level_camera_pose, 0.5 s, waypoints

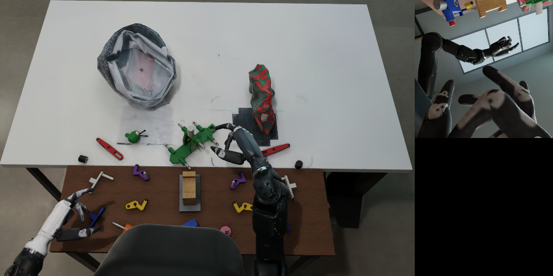R 27 889 495, -97 -5 24, 24 -30 92, 48, tips -75 82 153, -81 145 162, -83 101 130, -110 121 131, -96 103 84. L -284 934 307, 98 -6 19, -20 -29 94, 86, tips 65 75 157, 68 175 159, 74 111 130, 101 133 132, 88 112 84. Camera 1102, 1 87 49, 100 -1 0
R507722374403495524524470592048t500500500i500500500m500500500r500500500l500500500 L429733327598494519480471594086t500500500i500500500m500500500r500500500l500500500

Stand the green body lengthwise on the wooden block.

R501729385402511515513483598042i500499500
